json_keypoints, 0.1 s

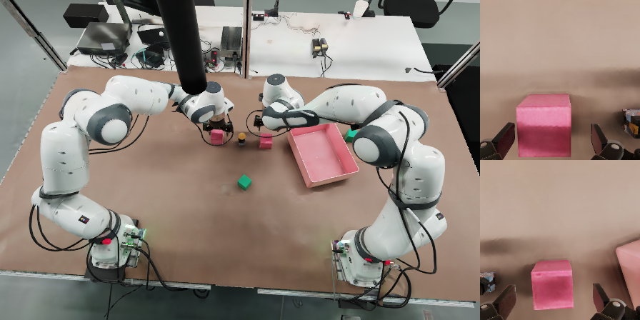R 524 -130 106, 2 -3 -100, 0 -100 3, 85. L 510 124 60, 2 0 -100, 0 -100 0, 85. Camera -174 -23 1133, 45 2 -89, 6 -100 1
{"right": {"points": [521.0, -127.2, 225.6, 523.9, -77.5, 104.4, 524.1, -182.9, 107.0]}, "left": {"points": [507.4, 124.0, 180.5, 509.8, 72.0, 60.3, 509.4, 176.8, 60.7]}}

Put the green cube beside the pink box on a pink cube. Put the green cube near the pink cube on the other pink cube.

{"right": {"points": [513.9, -163.4, 267.1, 515.7, -110.8, 147.1, 512.2, -216.1, 147.2]}, "left": {"points": [474.6, 113.4, 217.3, 469.4, 61.3, 97.2, 478.7, 166.1, 97.3]}}
